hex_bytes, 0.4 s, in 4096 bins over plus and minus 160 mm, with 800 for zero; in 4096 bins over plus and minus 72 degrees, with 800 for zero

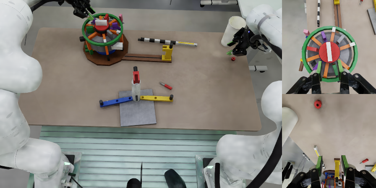R 449 891 680, -39 90 18, -17 12 -98, 42. L -222 794 797, 53 85 -2, -6 1 -100, 38. Camera 1036, 1 90 44, 100 -1 0

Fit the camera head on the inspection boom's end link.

C506A89237A48D38BF7B1800800800800800800893
